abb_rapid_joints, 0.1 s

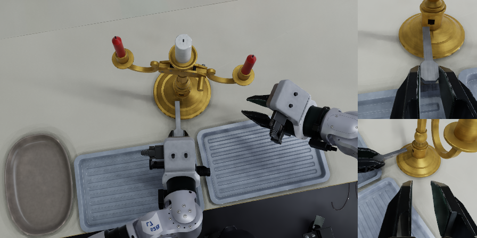R joints -32 -72 23 -19 60 30 22, 305 -104 105, 49 71 -51, 82 -57 0, 20. L joints -41 31 -65 -21 -61 13 73, 293 22 31, 87 -13 -47, -15 -99 -1, 18. Camera 142 50 822, 22 -4 -97, -19 -98 0
T_ROB_R: MoveAbsJ [-32.3,-72.2,22.8,-18.6,60.2,29.5,22.0], vmax, fine, tool0;
T_ROB_R: g_MoveTo 19.7;
T_ROB_L: MoveAbsJ [-41.2,31.5,-65.0,-20.6,-61.5,13.4,73.1], vmax, fine, tool0;
T_ROB_L: g_MoveTo 17.8;

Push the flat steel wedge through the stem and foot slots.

T_ROB_R: g_MoveTo 20.4;
T_ROB_L: MoveAbsJ [-41.6,31.4,-64.9,-20.1,-61.7,13.4,72.4], vmax, fine, tool0;
T_ROB_L: g_MoveTo 5.1;
